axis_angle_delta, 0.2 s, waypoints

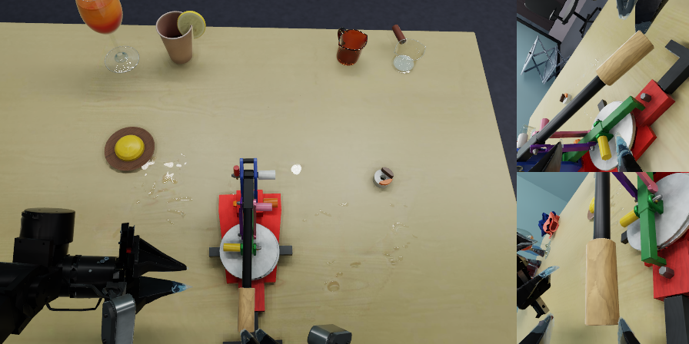R 197 -5 105, 78 57 -24, 9 -48 -87, 39. L 281 104 126, 3 -96 -28, -59 21 -78, 35. Camera 158 -11 746, 42 0 -91, -1 -100 0

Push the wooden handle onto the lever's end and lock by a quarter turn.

right position: -1.5 -1.2 -0.5; rotation: -0.94 0.31 -0.11 4.4; gripper: 0.0
left position: 0.6 -1.4 -0.2; rotation: -0.27 -0.95 -0.14 11.6; gripper: 3.4
